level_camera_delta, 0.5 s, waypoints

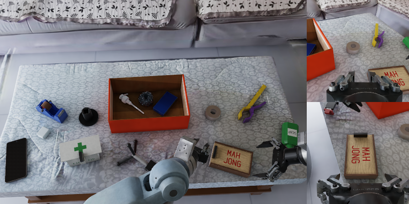R 345 915 324, -54 82 17, 30 0 95, 104. L 166 864 373, 43 66 62, 86 -11 -49, 31. Camera 967, 0 85 52, 100 0 0

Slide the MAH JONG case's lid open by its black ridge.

R501500500500500500500 L556524495494507500499
